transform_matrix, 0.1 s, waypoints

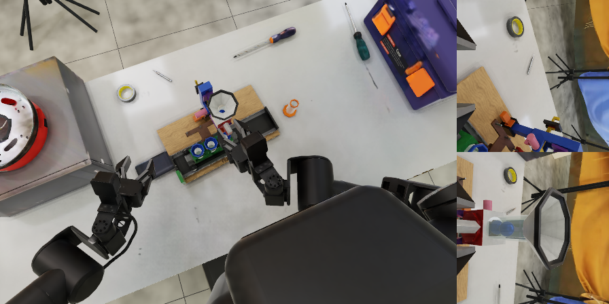R 335 -21 220, 90 18 -40, 18 -98 -3, 43. L 343 237 191, 75 -40 -53, -47 -88 0, 57. Camera 158 49 893, 18 -7 -98, -36 -93 0
right matrix: 0.398 0.181 0.899 0.335 0.050 -0.983 0.176 -0.021 0.916 -0.025 -0.401 0.220; gripper: 0.043
left matrix: 0.466 -0.471 0.749 0.343 -0.247 -0.882 -0.401 0.237 0.849 0.002 -0.528 0.191; gripper: 0.057

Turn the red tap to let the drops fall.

right matrix: 0.390 0.182 0.903 0.334 0.050 -0.983 0.177 -0.021 0.919 -0.023 -0.392 0.215; gripper: 0.016
left matrix: 0.470 -0.474 0.745 0.343 -0.245 -0.881 -0.405 0.237 0.848 0.008 -0.530 0.191; gripper: 0.058
